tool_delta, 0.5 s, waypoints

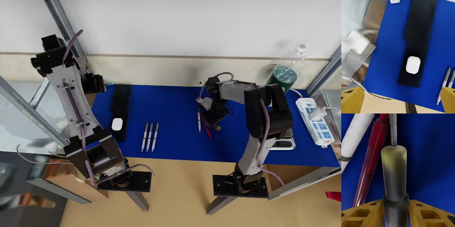R 193 807 474, 0 100 0, 80 1 60, 23. L -300 549 454, -8 91 40, 98 0 21, 76. Camera 828, 0 84 54, 100 1 0

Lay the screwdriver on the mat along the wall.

R508504465494512500493 L500500500500500501501
